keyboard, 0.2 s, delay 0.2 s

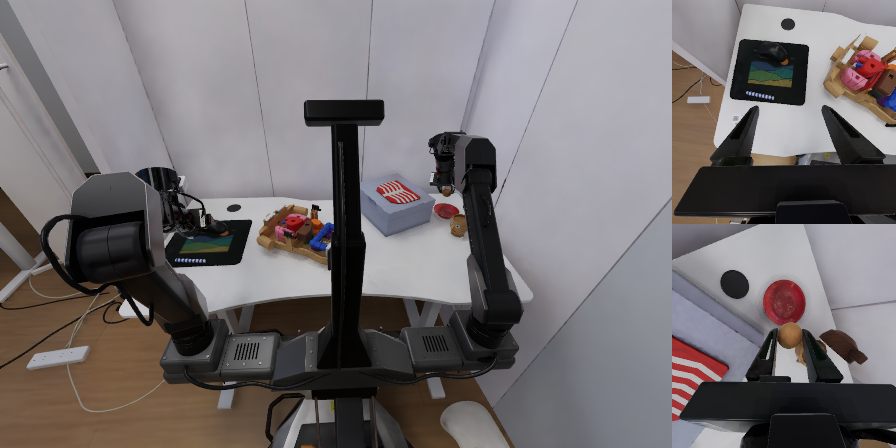R 412 535 906, 36 87 35, 89 -20 -40, 31. L -373 449 592, -13 66 74, 98 -1 18, 81. Camera 673, 0 61 80, 100 0 0

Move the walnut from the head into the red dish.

R> d9 f25 w13 i3 q1 j1 x11
